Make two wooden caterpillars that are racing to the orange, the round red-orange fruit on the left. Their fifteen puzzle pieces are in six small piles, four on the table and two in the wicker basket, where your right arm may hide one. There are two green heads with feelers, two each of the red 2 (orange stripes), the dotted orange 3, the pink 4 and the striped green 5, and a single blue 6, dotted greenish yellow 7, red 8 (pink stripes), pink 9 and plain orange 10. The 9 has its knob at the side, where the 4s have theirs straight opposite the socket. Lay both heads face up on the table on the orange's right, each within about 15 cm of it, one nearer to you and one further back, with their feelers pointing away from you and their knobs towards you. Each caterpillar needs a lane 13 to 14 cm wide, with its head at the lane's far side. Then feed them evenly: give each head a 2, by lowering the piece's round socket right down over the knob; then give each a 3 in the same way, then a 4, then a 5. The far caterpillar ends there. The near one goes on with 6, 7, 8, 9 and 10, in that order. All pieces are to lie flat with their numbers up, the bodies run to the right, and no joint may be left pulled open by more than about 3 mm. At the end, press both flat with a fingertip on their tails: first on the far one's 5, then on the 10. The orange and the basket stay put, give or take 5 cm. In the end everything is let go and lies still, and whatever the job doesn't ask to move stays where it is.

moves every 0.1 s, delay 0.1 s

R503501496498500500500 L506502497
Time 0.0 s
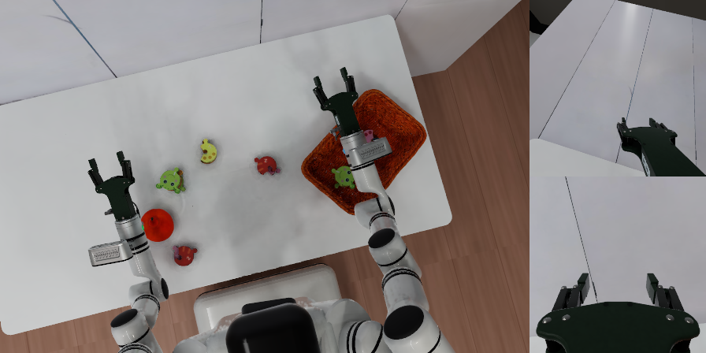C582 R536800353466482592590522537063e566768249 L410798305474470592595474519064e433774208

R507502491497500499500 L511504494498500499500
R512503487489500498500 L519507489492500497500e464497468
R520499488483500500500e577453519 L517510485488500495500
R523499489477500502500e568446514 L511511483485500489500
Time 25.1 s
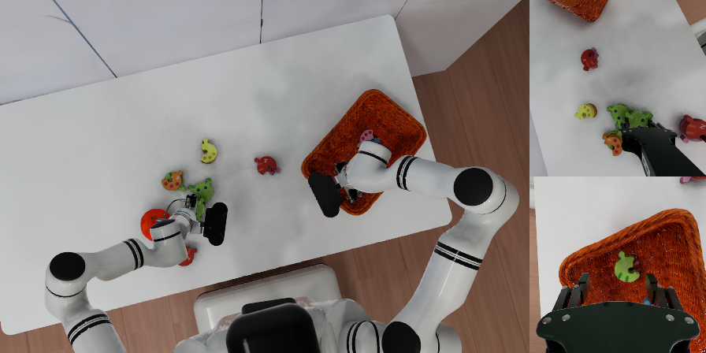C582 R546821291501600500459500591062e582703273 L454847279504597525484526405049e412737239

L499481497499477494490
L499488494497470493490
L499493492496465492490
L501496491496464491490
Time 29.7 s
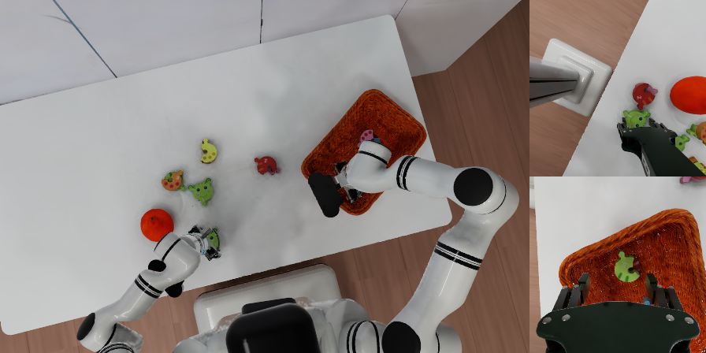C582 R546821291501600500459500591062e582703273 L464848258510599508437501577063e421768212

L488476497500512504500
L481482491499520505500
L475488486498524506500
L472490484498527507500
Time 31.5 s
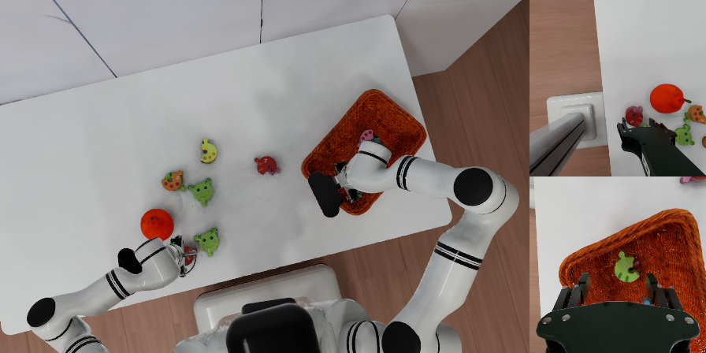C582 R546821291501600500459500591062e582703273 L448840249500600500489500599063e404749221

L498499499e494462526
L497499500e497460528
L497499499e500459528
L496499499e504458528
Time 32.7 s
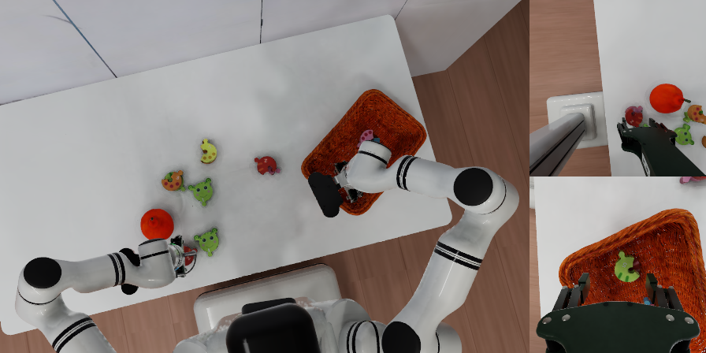C582 R546821291501600500459500591062e582703273 L447840249500600500489500599063e405726238

hold
hold
hold
hold
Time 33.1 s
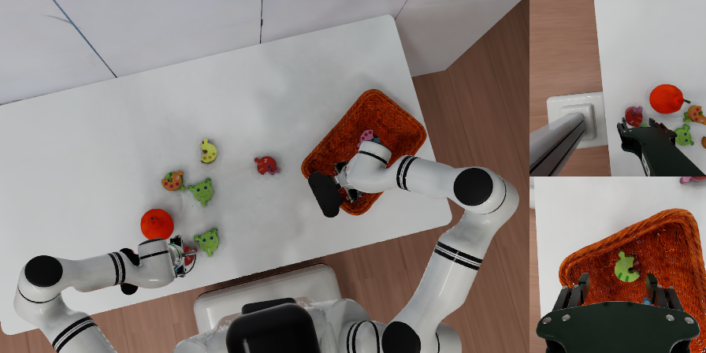C582 R546821291501600500459500591062e582703273 L447840249500600500489500599063e406725238

hold
L500507498
L501513497
L502516497
L502517499
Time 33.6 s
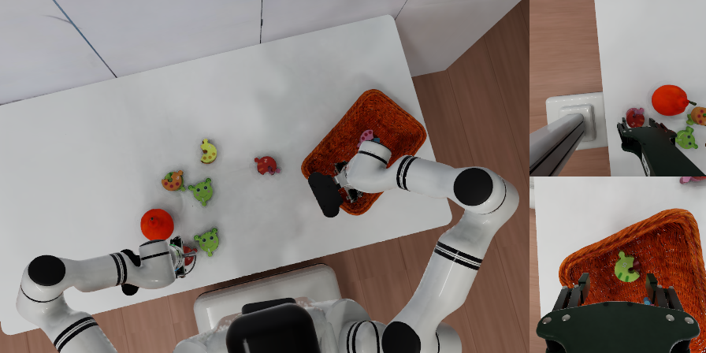C582 R546821291501600500459500591062e582703273 L447844248500600500488500599063e407728238

L501514500
L501511501
L501506501500501500494
L501502500500501500494
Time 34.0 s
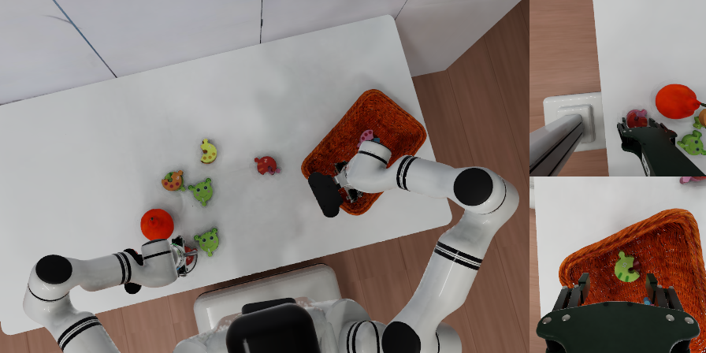C582 R546821291501600500459500591062e582703273 L447848248500600500488500599061e407731238

L501501500500501500477
L500501500500501500480
L500501500500501500489
L500501500500500500489
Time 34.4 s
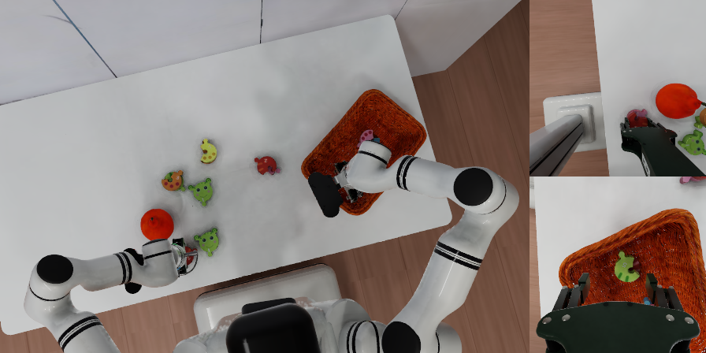C582 R546821291501600500459500591062e582703273 L447848248500600500489500599050e408731238

L500501500500500500489
hold
L500493500
L500485500
L507482501500510501490
L513484501500520501490
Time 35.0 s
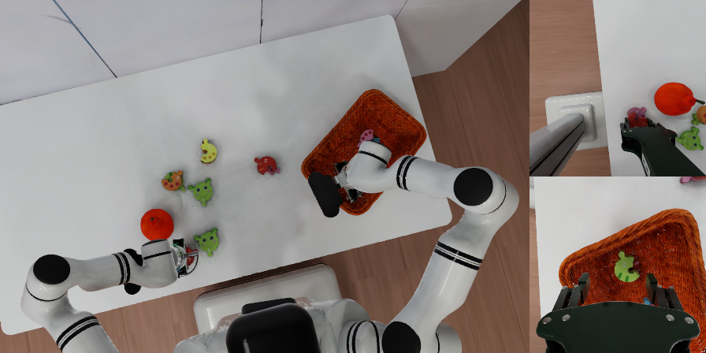C582 R546821291501600500459500591062e582703273 L449844248500600500495500600050e409728240

L521491500500530500490
L522497499500535501490
L525500498500537500490
L526502498500537500490
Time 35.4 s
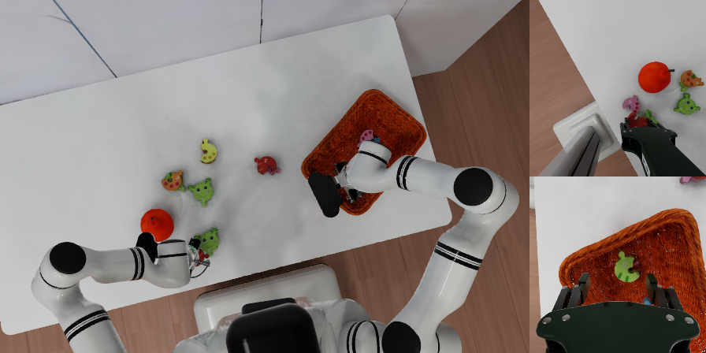C582 R546821291501600500459500591062e582703273 L457842248499600500544500590050e416726245

L524507499500532500490
L523510499500529500490
L514513498500518500490
L509515498500507499490
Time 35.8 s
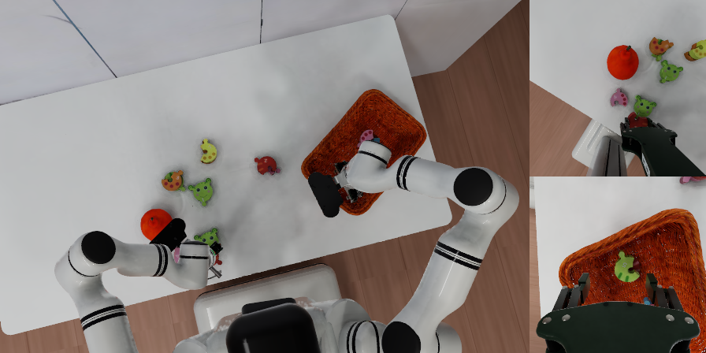C582 R546821291501600500459500591062e582703273 L465845248499600501575500566050e425727249

L503510499
L502503499
hold
hold
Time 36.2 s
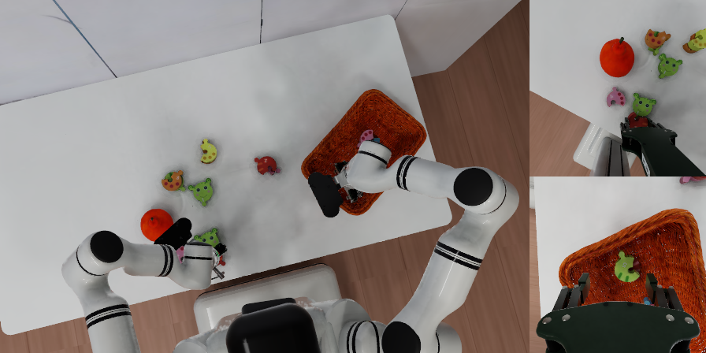C582 R546821291501600500459500591062e582703273 L466848248499600501576500564050e427729249

hold
L500501499500499500490
hold
L500501500
hold
L500502500
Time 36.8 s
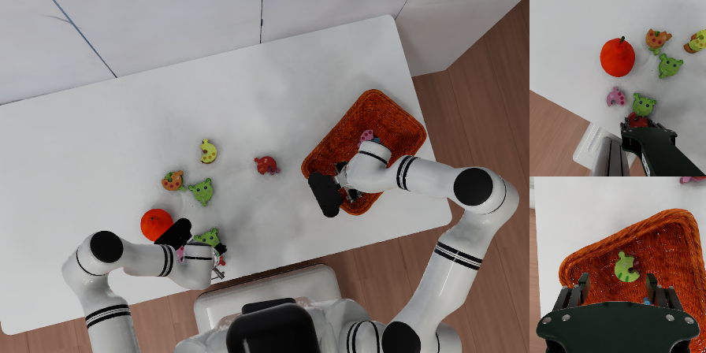C582 R546821291501600500459500591062e582703273 L466848248499600501576500565050e427730249

L500502500
L500502500
hold
L501502500
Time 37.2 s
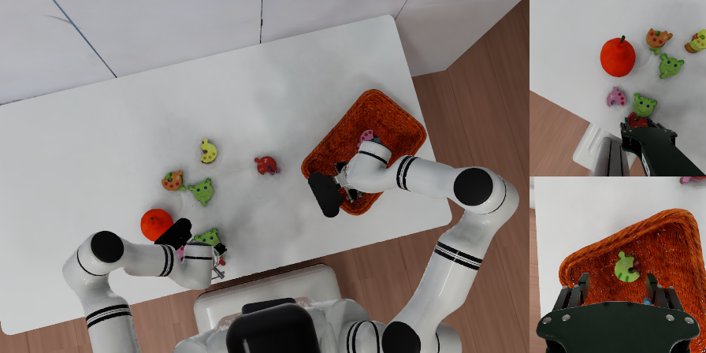C582 R546821291501600500459500591062e582703273 L466849247499600501576500565050e427730249

hold
L500502499
L500501500
hold
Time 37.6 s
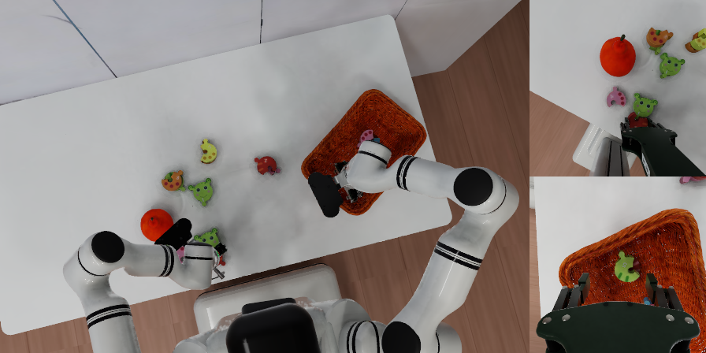C582 R546821291501600500459500591062e582703273 L466849247499600501576500565050e427731249

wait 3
L500502500
L500503500500501500490
L500504499
L500504500
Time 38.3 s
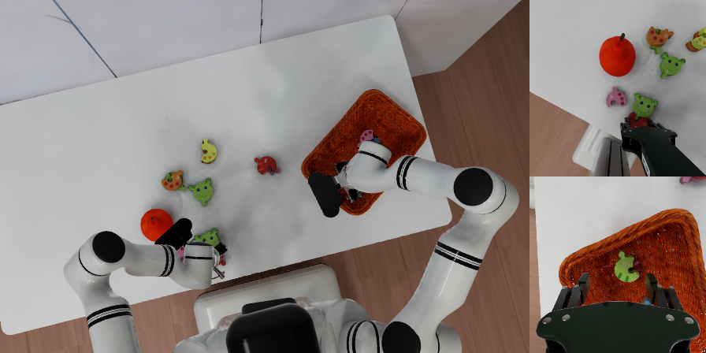C582 R546821291501600500459500591062e582703273 L466850248499600501576500565050e427731249

L499503500
L499502500
L499502499500500500514
L500501499500500500506
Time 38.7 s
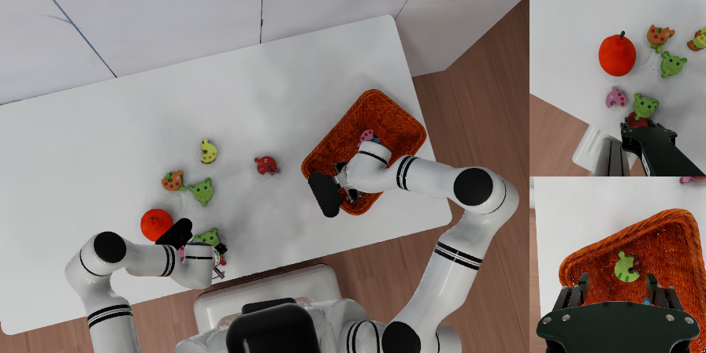C582 R546821291501600500459500591062e582703273 L466851247500600501576500565052e427732249

hold
hold
hold
hold
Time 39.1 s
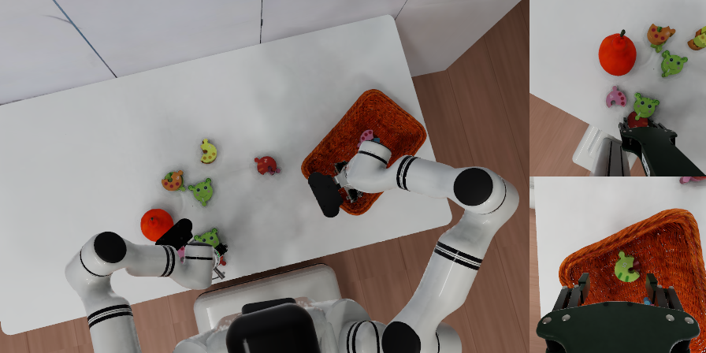C582 R546821291501600500459500591062e581704274 L466851247500600501576500565055e427732249

R492501502500501501500 L499499501
R485501505500502501500 L499498502
R470502509500510501500 L499495502
R460503512501517502500 L500492502
R453503513501522503500 L499490501
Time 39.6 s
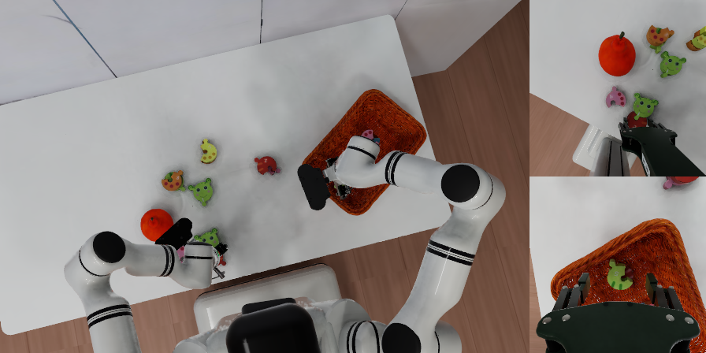C582 R536822295499600501474499597062e575706276 L466850248500600501576500565055e427730249

R454504513501526504500 L499489501
R453505512501527504500 L496482503
R453507512500527504500 L493474504
R455512511500527504500 L479460501
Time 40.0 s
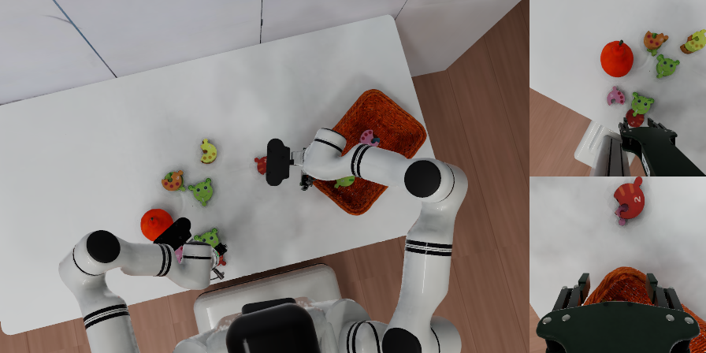C582 R518824302494600504517497598062e562711279 L465842247500600500576500564055e423723249

R457517510500528504500 L468450498
R464526507500523504500 L462452502500499501508
R470534505499518504500 L463458504500499500508
R484531500498510502500 L474475504501498500505
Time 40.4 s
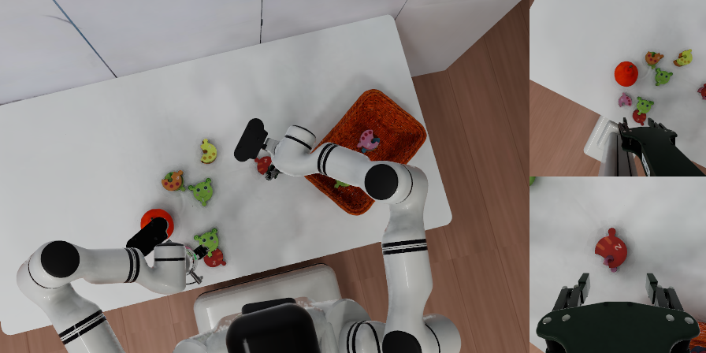C582 R503834307490599507551499586062e550719278 L453824246500600499578501563062e414708245

R493524497499504501500 L483491503
R497512497 L494498500
R500505499 L498499500
hold
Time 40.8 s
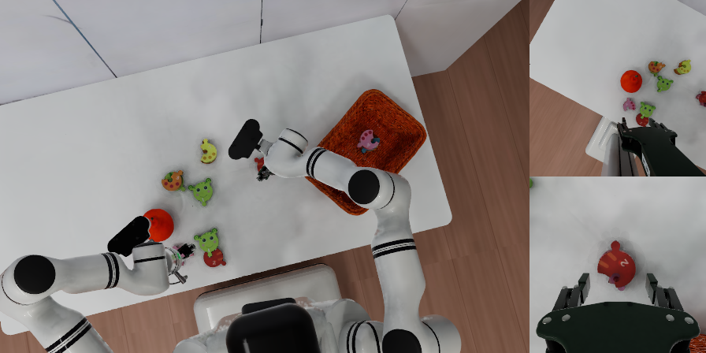C582 R501839306489599507554500584062e547726277 L448821247500600500576500565062e409703241

hold
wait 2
R501506499
R501511498
R500514498
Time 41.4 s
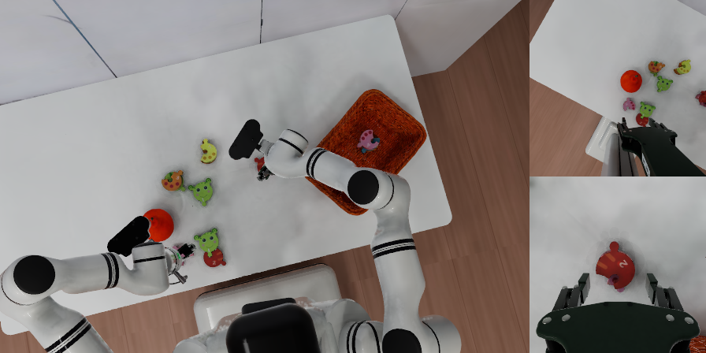C582 R502842306489599507554500584062e546727277 L449821247500600500576500565062e409703241

R499514499
R499512499
R499510498
R498508500
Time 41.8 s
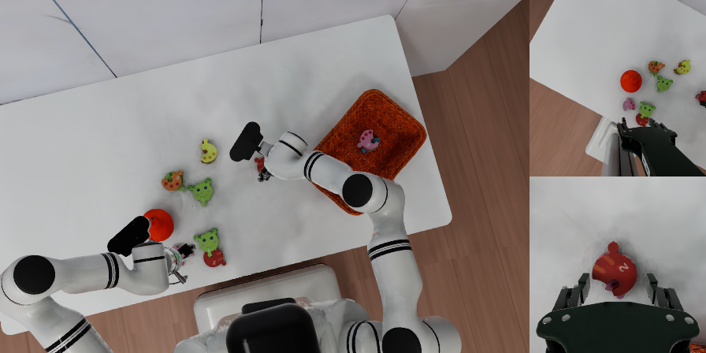C582 R502847306490599507554499584062e545732275 L449821247500600500576500565062e409703241

R497506500
R498504499499500500494
R499502498499500500494
R500500498500501500477
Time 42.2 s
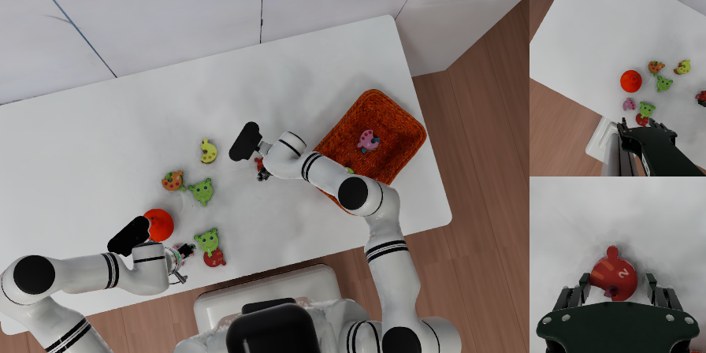C582 R501848307490599507554500584057e543734275 L449821247500600500576500565062e409703241

R500500498500500500480
R500500500500499500489
R500500501500500500489
R500500499499501500489
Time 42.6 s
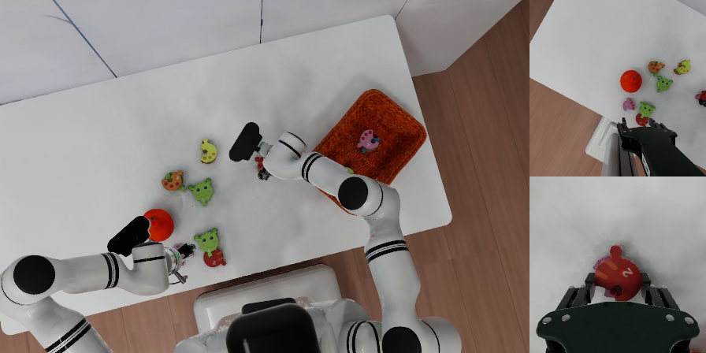C582 R501848307490599507554500584049e543734275 L449821247500600500576500565062e409703241

hold
hold
hold
R500493500
R500486500
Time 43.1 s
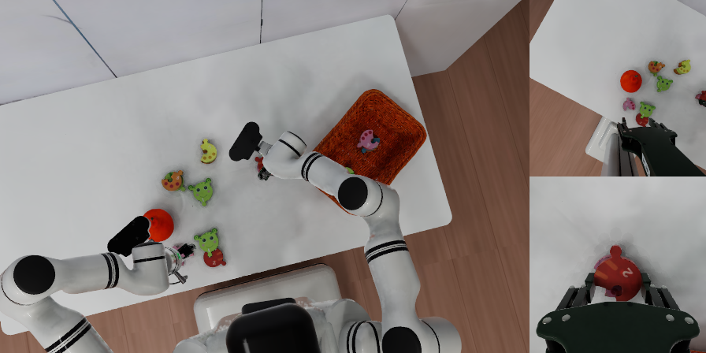C582 R501848306490599506554501584049e544732275 L449821247500600500576500565062e409703241

R498483495500507500490
R497484489499514499490
R494489486498523499490
R494494487498531499490
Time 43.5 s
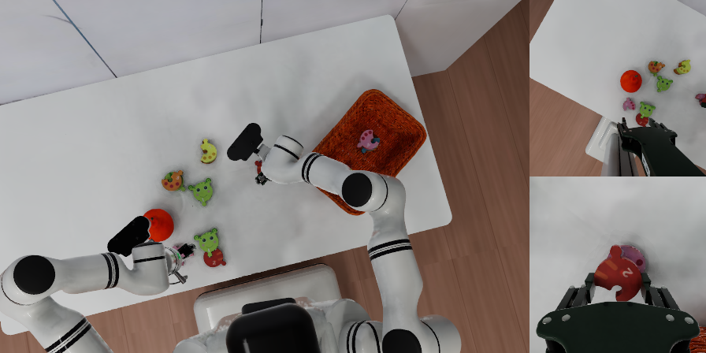C582 R500842301492600505573502568049e543727276 L449821247500600500576500565062e409703241

R494497486498532499490
R494498486497533499490
R494499486498533499490
R496500486498533498490
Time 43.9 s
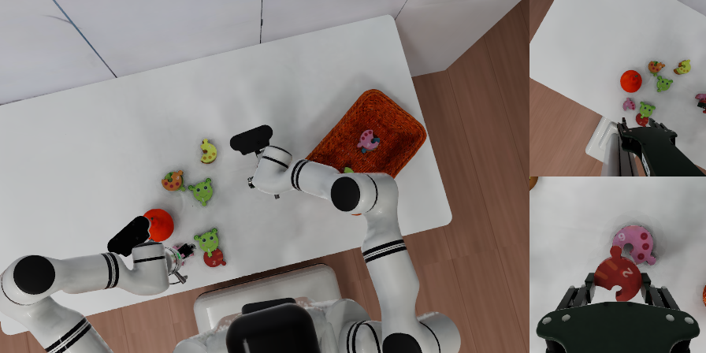C582 R499842295496600505598503521049e538724275 L449821247500600500576500565062e409703241

R494500486498533498490
R495500486499534498490
R495500486499533498490
R494500486499533498490
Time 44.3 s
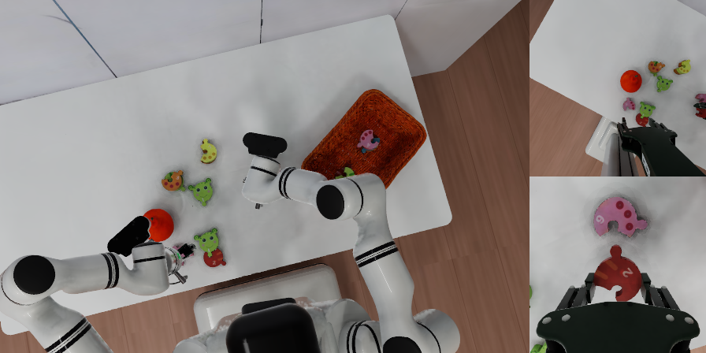C582 R497842289501600502595500468049e532723273 L449821247500600500576500565062e409703241

R495500487500534498490
R495500486501534497490
R495501486501533497490
R495501486501533498490
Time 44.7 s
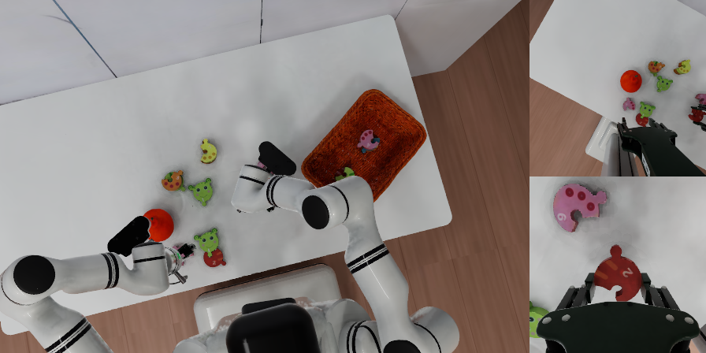C582 R495843283505600501564497423049e526722270 L449821247500600500576500565062e409703241

R496501486502534497490
R495501486502534497490
R494502485502532497490
R495503484503531497490
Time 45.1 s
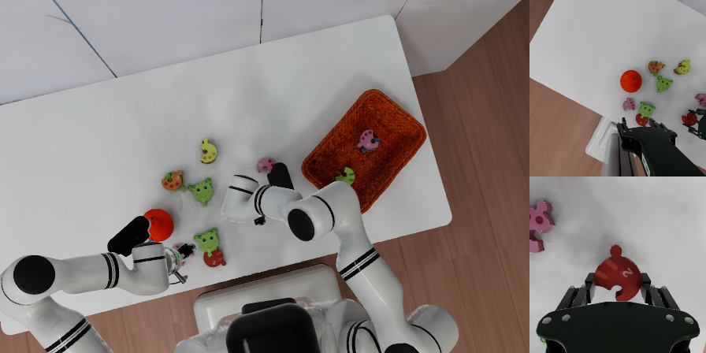C582 R494844277510600499515498401049e521722266 L449821247500600500576500565062e409703241

R494507482502523498490
R494510482501515498490
R496513490501507499490
R498515496
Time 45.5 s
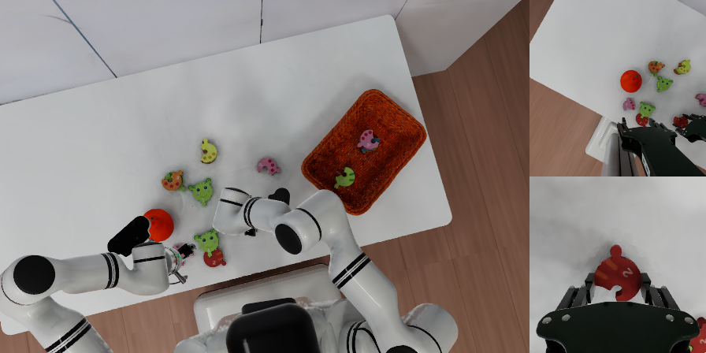C582 R492848270512599498490500401049e516725263 L449821247500600500576500565062e409703241

R500512500
R501508500
R500504501500500500514
R500501501500500500514
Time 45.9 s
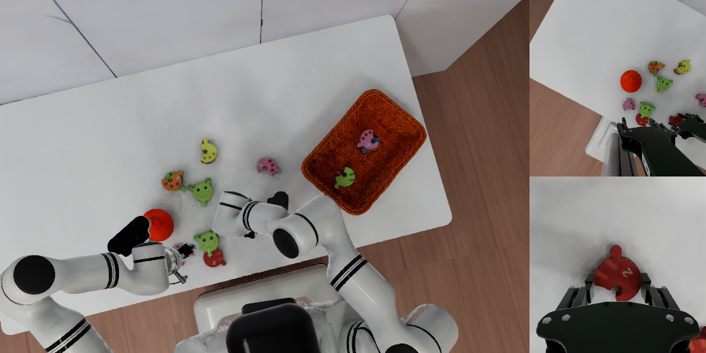C582 R492851270512599499490500401052e516729261 L449821247500600500576500565062e409703241

R500500501500500500511
hold
hold
hold
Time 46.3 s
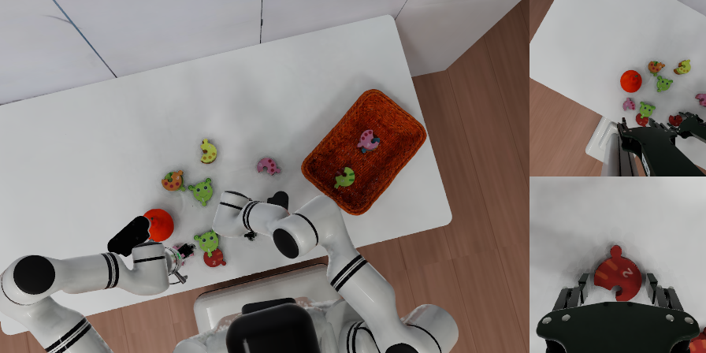C582 R492851271512599499490500401062e516728261 L449821247500600500576500565062e409703241

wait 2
R500499500
R499498501
R499494501
R498491502
R499482504 L505503503
R500473504 L511505506
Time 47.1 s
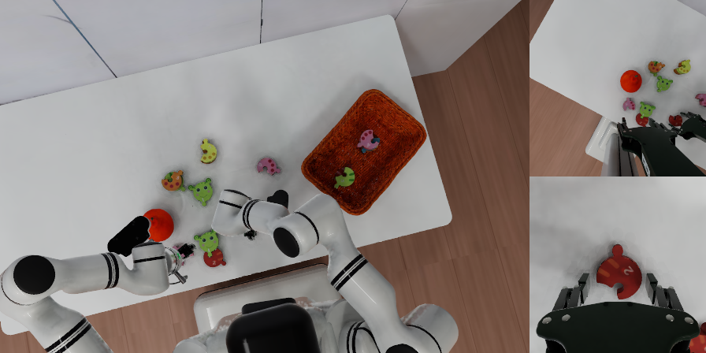C582 R493848270512599498490499401062e517724263 L449822247500600500576500565062e411704242

R514468512501500502500 L526511513
R528467518501500503500 L537516519
R542466524502500504500 L548521522499500500500
R546466524502501506500 L552524523499499500500
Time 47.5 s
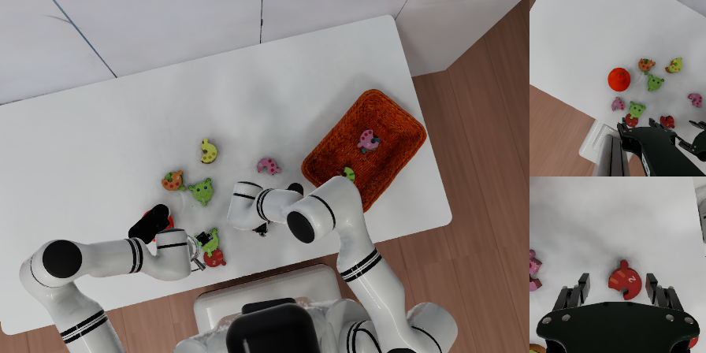C582 R504835275509600498491499400062e526709269 L463827256500600501575500566062e422711249

R548467525502501506500 L556525523
R547469527502501506500 L555525522499500500500
R543474525501502505500 L548525517
R540479523501503504500e554483504 L542526513498500501500
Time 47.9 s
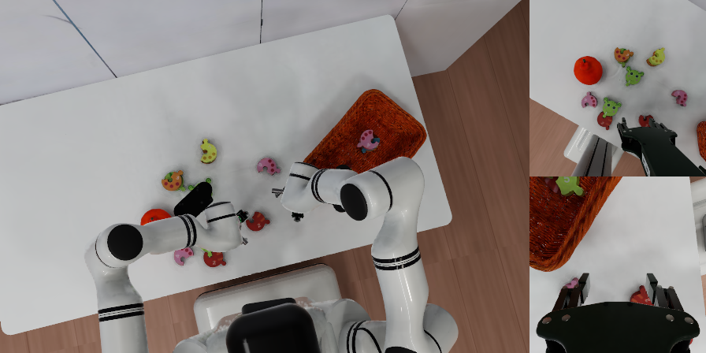C582 R523823283502600499492500400062e545695274 L484837268501600502574499567062e441722253

R528490515501502503500 L528521506
R518499508 L517516498
R507501503 L505509497
R502500502 L502503498
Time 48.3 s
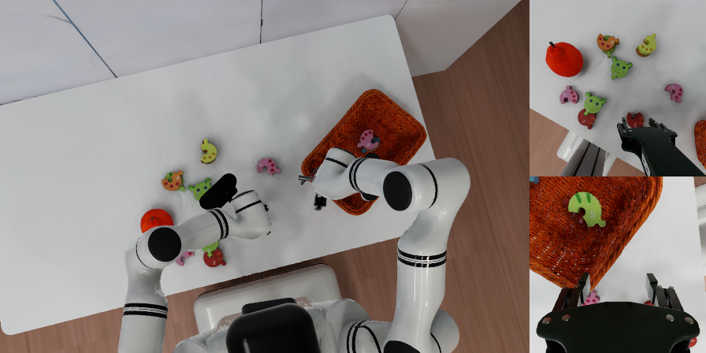C582 R532821288500600500490500400062e556692275 L492843271500600500574500567062e452730253

hold
hold
L499501498
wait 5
L502506498500499500500
L504512497
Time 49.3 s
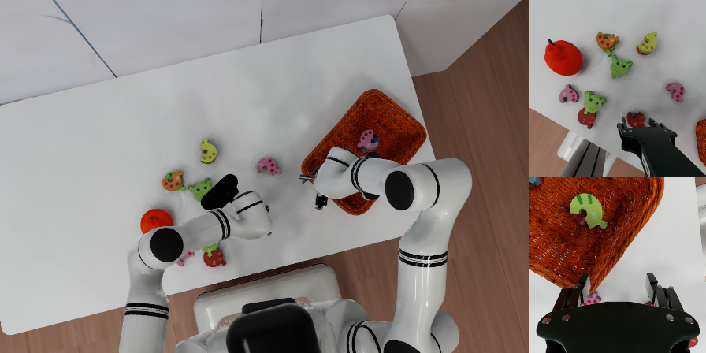C582 R532821288500600500490500400062e557693275 L492844270499600500574501568062e453732252

L505516497
L504517498500499499500
L503514500
L502511502
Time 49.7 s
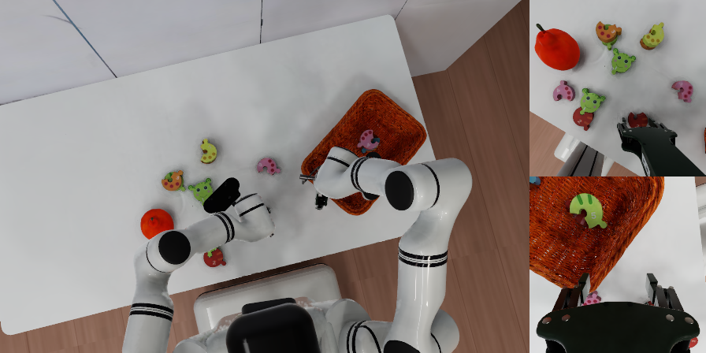C582 R532821288500600500490500400062e557693275 L493851270500600500573501569062e455736251

L501506502500500500494
L502502500500500500494
L502500500500500500477
L501500501500500500480
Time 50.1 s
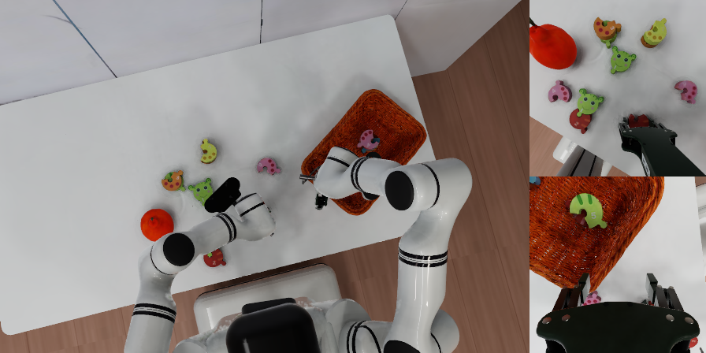C582 R532821288500600500490500400062e557693275 L493852270499600500573501568050e456737250

L501500501500500499489
L501499500500500499490
L500499501500500500490
hold
